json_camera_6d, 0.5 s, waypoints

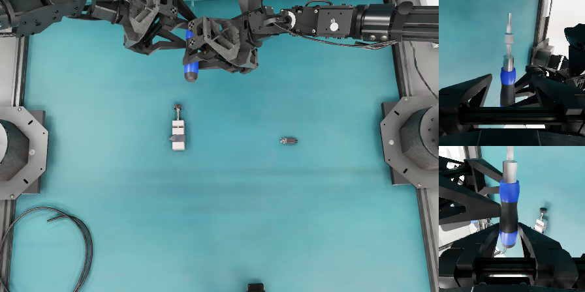R -50 -158 666, -78 15 60, 62 13 77, 25. L -59 -210 668, 83 9 55, 56 -20 -81, 60. Camera 784, 0 -20 -98
{"right": {"position": [-0.050, -0.158, 0.666], "rotation": [-0.037, -0.980, 0.197, 0.622, 0.132, 0.772], "gripper": 0.025}, "left": {"position": [-0.059, -0.210, 0.668], "rotation": [-0.039, -0.977, 0.211, 0.558, -0.196, -0.807], "gripper": 0.060}}

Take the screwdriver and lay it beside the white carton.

{"right": {"position": [-0.048, -0.160, 0.663], "rotation": [-0.037, -0.981, 0.193, 0.615, 0.130, 0.778], "gripper": 0.000}, "left": {"position": [-0.095, -0.212, 0.645], "rotation": [-0.037, -0.979, 0.200, 0.559, -0.186, -0.808], "gripper": 0.064}}
